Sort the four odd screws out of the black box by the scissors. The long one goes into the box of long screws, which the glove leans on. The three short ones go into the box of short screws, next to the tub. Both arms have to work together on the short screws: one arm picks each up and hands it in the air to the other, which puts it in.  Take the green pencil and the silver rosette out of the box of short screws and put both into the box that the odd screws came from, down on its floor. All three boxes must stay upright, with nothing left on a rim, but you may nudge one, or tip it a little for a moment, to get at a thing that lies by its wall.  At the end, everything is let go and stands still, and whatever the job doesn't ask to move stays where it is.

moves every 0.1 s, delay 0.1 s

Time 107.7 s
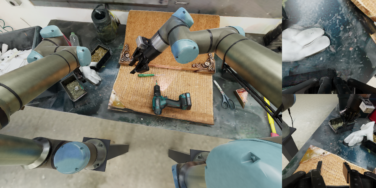C568 R479635339431571483476500597043 L397668339499596472562479425002

L464497485490479514498
L469496487492483512498
L475497489494487510498
L482498491496490508498
L489498495497494505498
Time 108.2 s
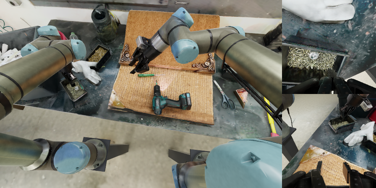C568 R479635339431571483476500597043 L384667333490591460583485446002

L495499498498497502498
L498500500
hold
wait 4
L498512496
L495537485
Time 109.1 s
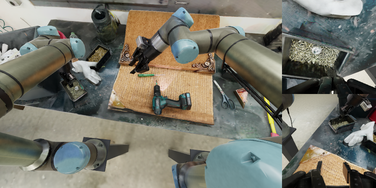C568 R479635339431571483476500597043 L383667332490590458584486448002

L493559473
L494554473
L497529484
L499508495
hold
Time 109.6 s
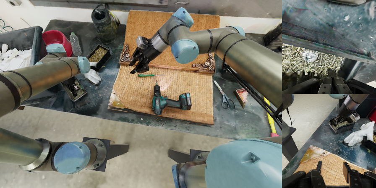C568 R479635339431571483476500597043 L381685324490590458585486449002

hold
hold
L499500499500500500514
L500500500500500500514
L500500500500500500514
hold
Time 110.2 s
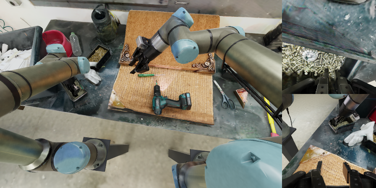C568 R479635339431571483476500597043 L381685324490590458585486449016

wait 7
L500496502
L501492503
L502476504
L504463504
L506449494
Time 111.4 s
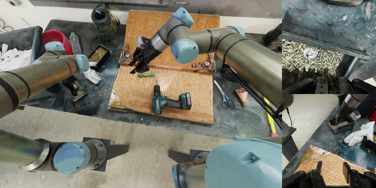C568 R479635339431571483476500597043 L381678325490590458584486448016

L507446483
L506444475
L506444475
L506444475
L507444475
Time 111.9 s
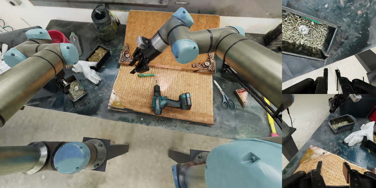C568 R479635339431571483476500597043 L384653315490590458584486448016

L507445475502502500500
L508445475504503500500
L510445474507507500500
L512445474510509500500
L513450475513513500500
